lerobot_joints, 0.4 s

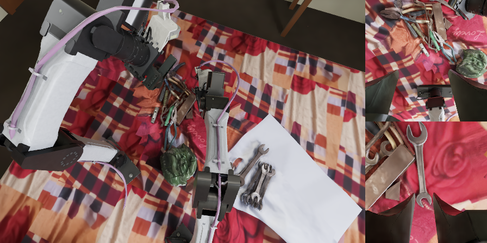R joints 40 141 125 -41 -8 -18, 434 156 62, 32 45 -84, 86 -50 6, 30. L joints 10 85 109 -85 4 10, 280 275 322, 48 1 -88, -1 -100 -2, 87. Camera 155 4 756, 21 22 -95, 73 -68 0
{"right_j1.pos": 40.4, "right_j2.pos": 141.3, "right_j3.pos": 124.8, "right_j4.pos": -40.9, "right_j5.pos": -7.7, "right_j6.pos": -18.0, "right_grip.pos": 35, "left_j1.pos": 10.2, "left_j2.pos": 85.2, "left_j3.pos": 109.2, "left_j4.pos": -85.3, "left_j5.pos": 4.2, "left_j6.pos": 10.3, "left_grip.pos": 100}

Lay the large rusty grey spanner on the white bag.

{"right_j1.pos": 40.9, "right_j2.pos": 142.2, "right_j3.pos": 125.8, "right_j4.pos": -40.6, "right_j5.pos": -8.5, "right_j6.pos": -18.3, "right_grip.pos": 34, "left_j1.pos": 10.2, "left_j2.pos": 85.2, "left_j3.pos": 109.1, "left_j4.pos": -85.3, "left_j5.pos": 4.2, "left_j6.pos": 10.3, "left_grip.pos": 100}
